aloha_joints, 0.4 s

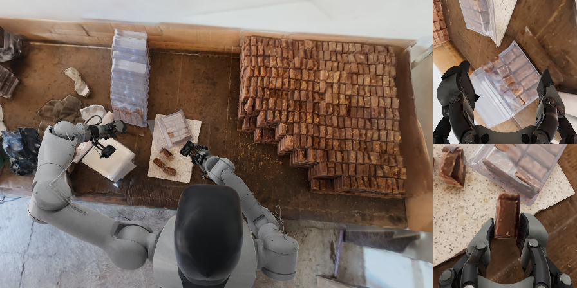R joints -67 -87 48 -108 -78 -11 68, 400 112 63, 47 60 -65, 83 -55 9, 32. L joints 130 29 -96 -69 97 18 62, 446 447 141, 31 -62 -72, -32 64 -70, 86. Camera 143 -26 1290, 23 2 -97, 8 -100 0
[2.264, 0.505, -1.671, -1.196, 1.684, 0.317, 1.085, 0.71, -1.164, -1.524, 0.841, -1.886, -1.359, -0.200, 1.185, 0.27]

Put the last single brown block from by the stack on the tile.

[2.264, 0.505, -1.671, -1.196, 1.684, 0.317, 1.085, 0.72, -1.196, -1.533, 0.748, -1.900, -1.385, -0.181, 1.168, 0.00]
